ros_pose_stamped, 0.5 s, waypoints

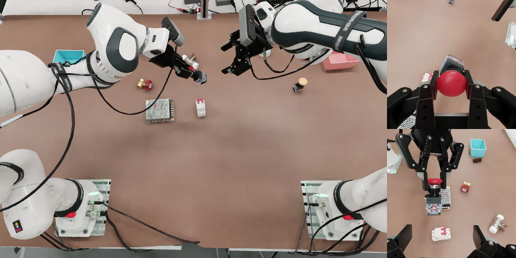R 436 -54 351, 1 71 -71, 100 -1 0, 88. L 411 54 326, 0 -67 -75, -87 -36 32, 40. Camera -44 27 1030, 33 3 -95, 0 -100 -3
right_pose: {position: {x: 0.4361, y: -0.0535, z: 0.3511}, orientation: {x: -0.659, y: -0.648, z: -0.271, w: 0.269}}
right_gripper: {position: 0.0884}
left_pose: {position: {x: 0.4114, y: 0.0538, z: 0.3258}, orientation: {x: 0.805, y: -0.474, z: 0.183, w: 0.306}}
left_gripper: {position: 0.0395}

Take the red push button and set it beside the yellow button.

right_pose: {position: {x: 0.4361, y: -0.0535, z: 0.3511}, orientation: {x: -0.658, y: -0.648, z: -0.272, w: 0.272}}
left_pose: {position: {x: 0.4357, y: -0.0192, z: 0.3873}, orientation: {x: 0.786, y: -0.485, z: 0.197, w: 0.330}}
left_gripper: {position: 0.0004}
